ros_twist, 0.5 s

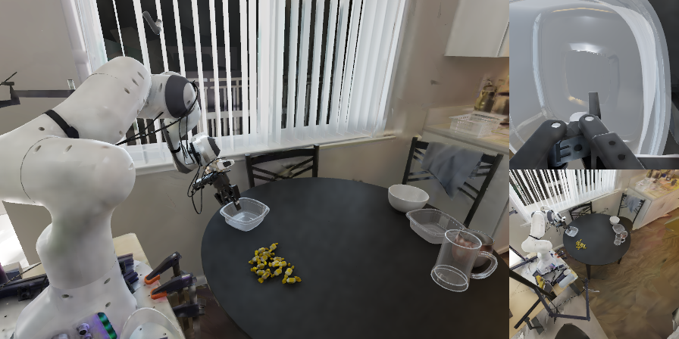R 531 367 32, 18 -52 -83, -25 80 -55, 51. Camera 38 -508 652, 52 76 -40, 83 -56 0

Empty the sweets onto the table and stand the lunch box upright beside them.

twist: {linear: {x: -0.001, y: 0.000, z: -0.001}, angular: {x: 0.00, y: 0.00, z: 0.00}}
gripper: {position: 0.051}
